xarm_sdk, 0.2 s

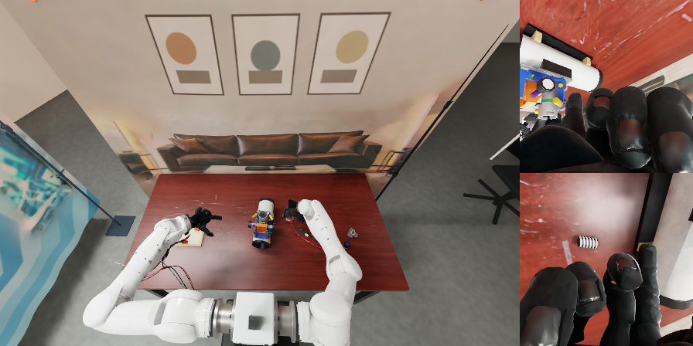R 532 -133 131, -46 73 -50, -58 18 79, 47, tips -62 -126 167, -33 -179 166, -30 -151 102, -14 -149 95, -2 -130 70. L 412 255 247, -14 -40 -90, 94 -34 0, 73, tips -57 112 204, -35 196 198, -1 133 118, 2 131 100, 14 126 83. Camera -71 -30 1282, 63 4 -77, 4 -100 -2
right.set_servo_cartesian([532.4, -132.8, 131.0, 122.4, 20.2, -135.5])
right.set_gripper_position(413)
right.move_thumb(-61.7, -125.8, 167.4)
right.move_index(-33.2, -178.5, 166.5)
right.move_middle(-30.2, -150.7, 101.8)
right.move_ring(-13.8, -149.1, 95.1)
right.move_little(-2.5, -130.1, 69.8)
left.set_servo_cartesian([412.3, 254.5, 246.9, 179.7, 25.2, 70.0])
left.set_gripper_position(668)
left.move_thumb(-57.0, 112.5, 203.9)
left.move_index(-34.5, 196.1, 198.4)
left.move_middle(-0.9, 133.1, 117.8)
left.move_ring(2.3, 131.3, 99.7)
left.move_little(14.2, 125.9, 83.2)

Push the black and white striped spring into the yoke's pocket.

right.set_servo_cartesian([540.7, -141.4, 115.3, 131.7, 24.3, -130.9])
right.set_gripper_position(429)
right.move_thumb(-60.8, -126.4, 167.5)
right.move_index(-33.1, -178.4, 166.4)
right.move_little(-2.6, -130.1, 69.5)
left.set_servo_cartesian([412.3, 254.5, 247.1, 179.8, 25.3, 70.0])
left.set_gripper_position(687)
left.move_thumb(-56.2, 113.1, 203.9)
left.move_index(-33.8, 195.4, 198.4)
left.move_ring(2.2, 131.4, 99.6)
left.move_little(14.3, 125.8, 83.4)
